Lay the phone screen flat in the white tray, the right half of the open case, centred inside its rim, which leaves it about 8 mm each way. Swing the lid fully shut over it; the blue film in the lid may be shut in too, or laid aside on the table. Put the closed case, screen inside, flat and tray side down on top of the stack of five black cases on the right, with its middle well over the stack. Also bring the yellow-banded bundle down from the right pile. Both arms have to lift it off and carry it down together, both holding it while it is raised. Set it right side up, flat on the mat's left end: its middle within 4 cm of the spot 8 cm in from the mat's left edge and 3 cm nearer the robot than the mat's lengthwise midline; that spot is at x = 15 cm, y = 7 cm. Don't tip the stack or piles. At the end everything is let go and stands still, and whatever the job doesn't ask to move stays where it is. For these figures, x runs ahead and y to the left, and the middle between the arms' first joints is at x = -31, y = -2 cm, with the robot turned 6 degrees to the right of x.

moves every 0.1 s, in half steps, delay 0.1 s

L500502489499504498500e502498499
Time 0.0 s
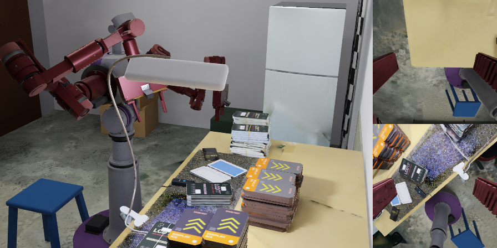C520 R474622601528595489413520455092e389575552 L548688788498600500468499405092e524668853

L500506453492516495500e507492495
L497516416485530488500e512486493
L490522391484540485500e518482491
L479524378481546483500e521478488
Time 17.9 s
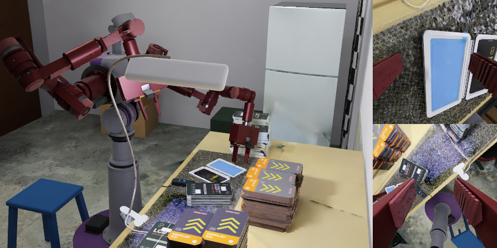C520 R475622602528596489413520455044e388571554 L564706686483592466432463436080e540656793

R527538556513506508500e540470515
R533550573516508509500e554462521
R535562585519512512500e565458527
R537572595523516515500e576456534
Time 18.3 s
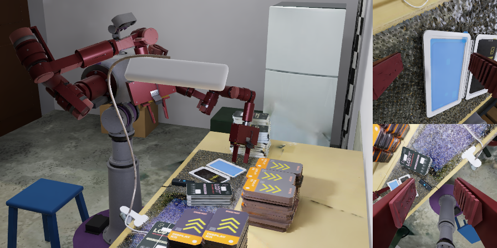C520 R482633618521598501409520464044e399564558 L564706686483592466432463436080e540656793

R536582600523522517500e586454543
R535590602523528517500e593456551
R532596601522534520500e598460560
R531602597520538520500e604466569
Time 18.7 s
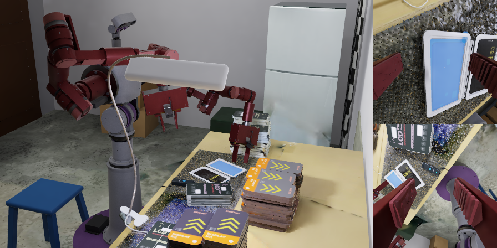C520 R490651639511598516402513487044e417555569 L564706686483592466432463436080e540656793

R532606588518542519500e605472577
R534608577514546516500e602480582
R537610565509546514500e600488587
R537608555506546511500e595494593
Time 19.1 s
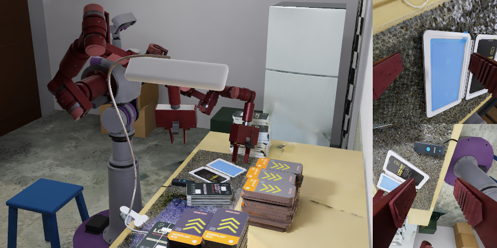C520 R498673657506597525402501522044e438551585 L564706686483592466432463436080e540656793

R538602541505548507500e587500594
R541596530503546503500e578506591
R542588521501540502500e569512590
R541578513499536498500e560514584
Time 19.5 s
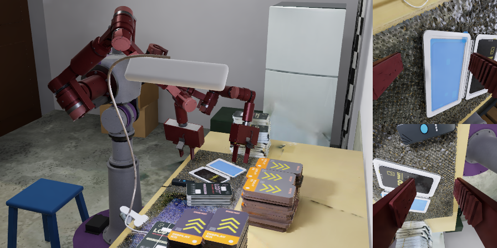C520 R507693664512596525416497554044e454551603 L564706686483592466432463436080e540656793

R539564507501532496500e547514577
R536552504500526494500e537514567
R530540502498522494500e531514555
R522528501499514496500e521510539
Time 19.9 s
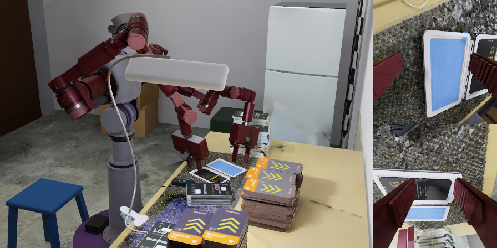C520 R514703665520596522428499569044e462553616 L564706686483592466432463436080e540656793

R513516502499506498500e511506524
R504506501e505502509
hold
hold
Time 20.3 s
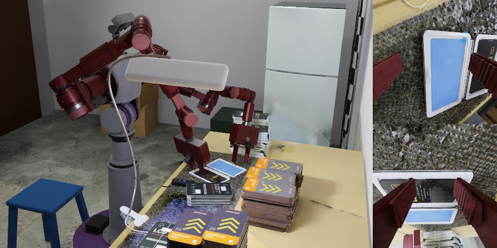C520 R517706665522595521431500572044e465555621 L564706686483592466432463436080e540656793

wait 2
R503508501 L497504499500500500493
R503514501 L497510497500500500493
R503514501 L497512497500500500487
R503512501 L497510499500500500487
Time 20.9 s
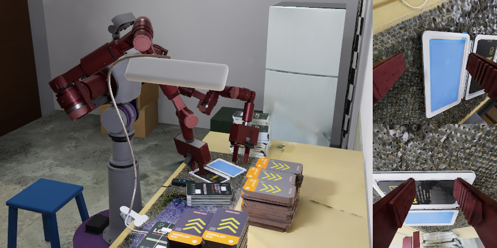C520 R517708665522595521431500572044e466556621 L564706686482592465432463436068e539656792

R503512501 L497510499500500500487
R503512501 L499508498500500500487
R503508501 L499506498500500500487
R501508502 L497506499500500500490
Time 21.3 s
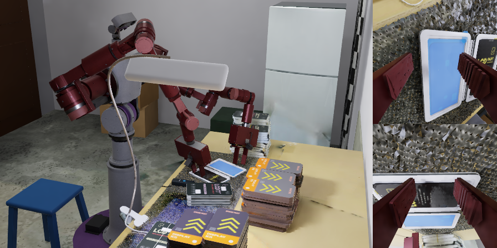C520 R518710666522595521431500572044e468558622 L563708685482592465432463437049e539657792

R501508502 L497506499500500500495
R500508500 L500506500
R500506500 L500506500
R500506500 L499506498
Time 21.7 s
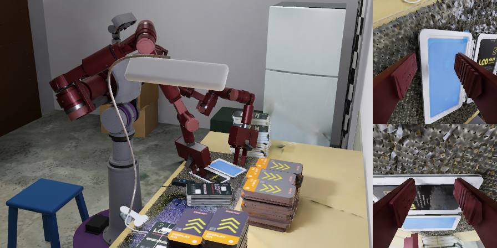C520 R518712666522595521431500572044e468559622 L563709685482592465432463437045e539657792

R500506500 L499504498
R500506500 L500504500
R500504500 L500504500
R500504500 L500504500
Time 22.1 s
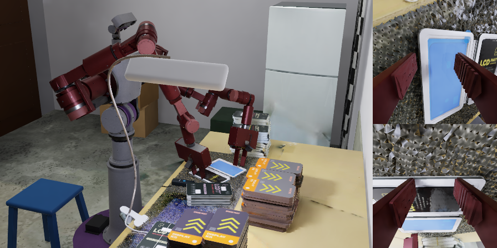C520 R518713666522595521431500572044e469560622 L563710685482592465432463437045e538657792

R500504500 L498504501
R500506500 L498504501
R500506500 L499504498
R500506500 L499504498
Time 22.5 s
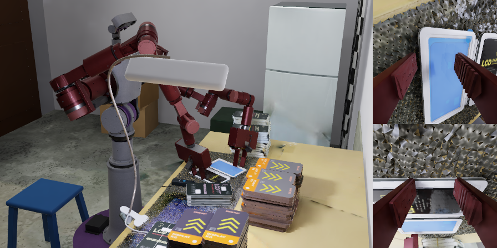C520 R518714666522595521431500572044e470560622 L563710685482592465432463437045e538658792

R500504500 L500504500
R500504500 L500504500
R500504500 L500504500
hold
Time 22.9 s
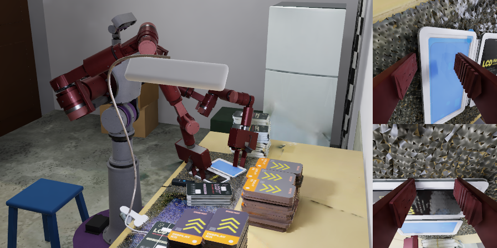C520 R518714666522595521431500572044e470561623 L563711685482592465432463437045e538658792

hold
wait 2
L499504498
L499508498
L497508499
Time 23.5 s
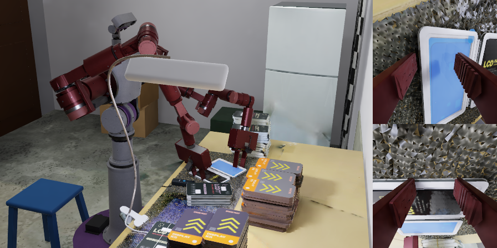C520 R518714666522595521431500572044e470561623 L563712685482592465432463437045e538658792

L495506498
L494504496
L494502494
L494488494
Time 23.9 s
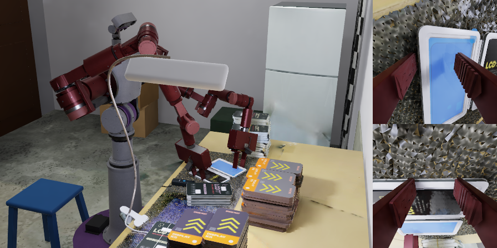C520 R518714666522595521431500572044e470561623 L563713684483592465432464436045e538659792

L494478496
L496476495
L496474495
L494472494
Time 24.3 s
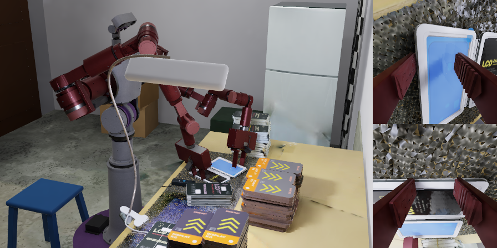C520 R518714666522595521431500572044e470561623 L562710684483593466432464436045e538657791

L494474494
L494474494
L491474493
L491476493
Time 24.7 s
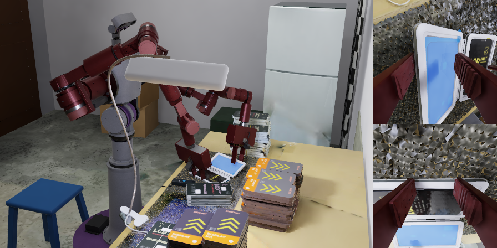C520 R518714666522595521431500572044e470561623 L560704683483592466432464436045e539655790

L490478491
L490476489
L490478491
L488480490
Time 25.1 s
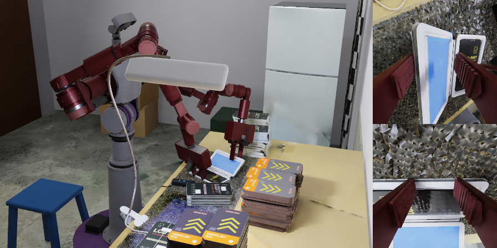C520 R518714666522595521431500572044e470561623 L558700680483592466432464436045e539653788

L486480486
L486480486
R497490499501500497500 L487484488
R497480497 L487488488
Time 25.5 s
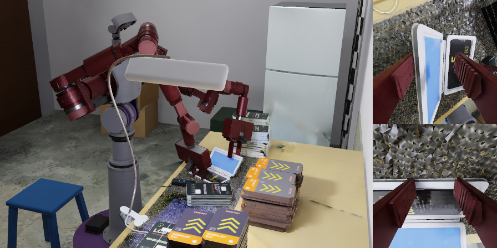C520 R518714666523595521431501572044e469560622 L555696678483592466432464436045e539652786

R494474496501500497500 L484488486
R497478497 L488490490
R494478494503500497500 L488492490
R492476490505500496500 L487494488503500497500
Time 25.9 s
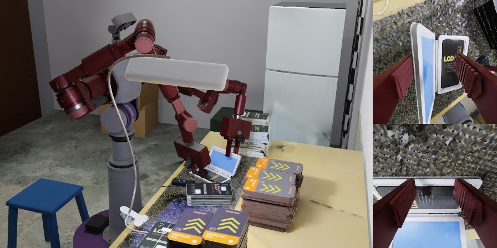C520 R517710664524595522431501573044e466557620 L552694675483592465432463436045e539650784

R491474488507502495500 L484494486504500494500
R493478492505502496500 L487494488505500496500
R491480493503500497500 L487496488506500494500
R490478491504500494500 L484496485507500491500
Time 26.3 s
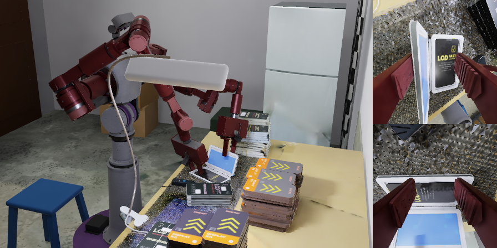C520 R515705662527593525432501573044e462554614 L549692672486594469431468435045e539648780

R490476489504500494500 L484498485509500490500
R490480491505500496500 L487498488507500491500
R487484488 L487500488509502490500
R483488483 L484504486512502487500
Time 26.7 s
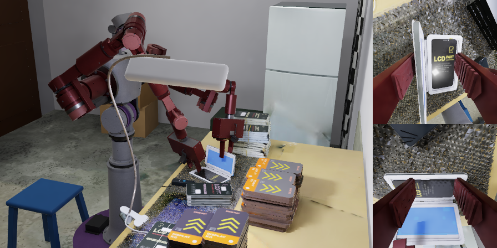C520 R512701660530591528432500573044e458552609 L546692670493597475429477434045e537645774

R483488483 L482504485514500486500e493466464
R484490486501500497500 L487502488511500490500e497466474
R484494485 L491502488507500491500
R481496482 L487508488507500489500
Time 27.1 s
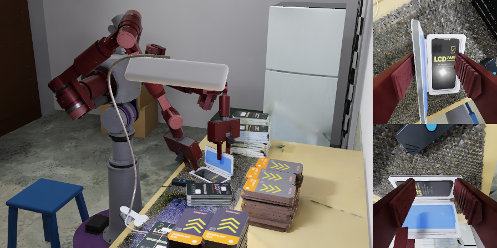C520 R509699658531591529431500573044e455550605 L543693667501599483427489432045e536640768

R481496482 L485512488509500488500
R484496485 L488510490508500493500
R484496485 L490510489507500495500e493478481
R481496482 L490512489505500496500e496478484
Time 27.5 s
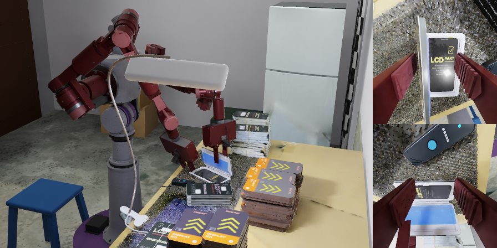C520 R505698654531591529431501573044e452549602 L541695665507599489427497432045e533638763

R480496480 L490512489502500495500
R483496483 L490510491
R491498493 L488512490
L488514490
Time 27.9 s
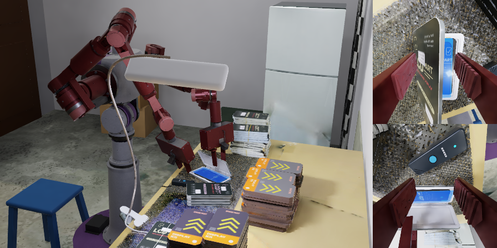C520 R502698651531591529431501573044e449548599 L539697662509599489427499432045e532635760

L488512490e496486489
L490510491e498482490
L492508490
L490508491
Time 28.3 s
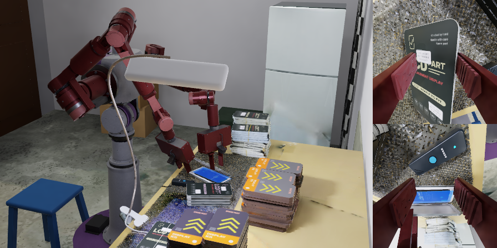C520 R502698651531591529431501573044e449548599 L536700661509599490427499432045e531634759

L490506491
L491504493
L491504493e497484492
L494504494e499480492
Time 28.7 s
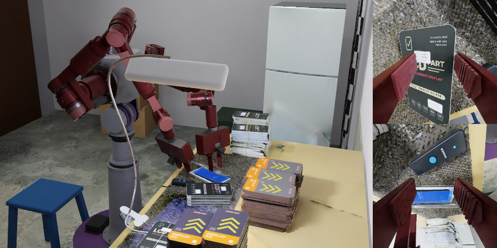C520 R502698651531591529431501573044e449548599 L534701659509599490427499432045e530634757

L499502496
L496502495
L494502496
L494500496
